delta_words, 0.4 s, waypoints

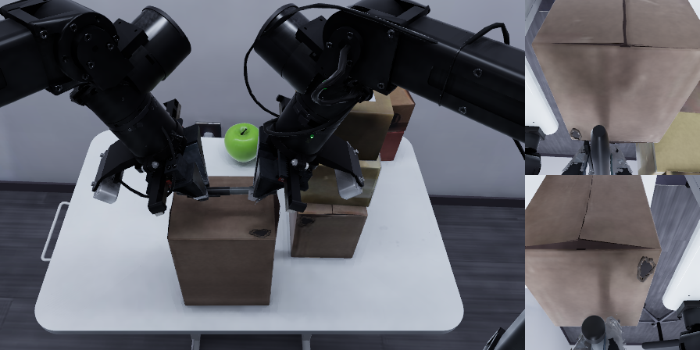R 7 429 345, -40 92 -2, 2 -1 -100, 9. L -68 432 343, 43 90 0, -2 1 100, 12. Camera 698, 2 76 65, 100 -2 0

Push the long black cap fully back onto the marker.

R left 18 up 10 near 9 tipnear 2 ccw 2 tipleft 6 close 9 L right 20 up 11 near 7 tipnear 2 cw 2 tipright 6 close 12
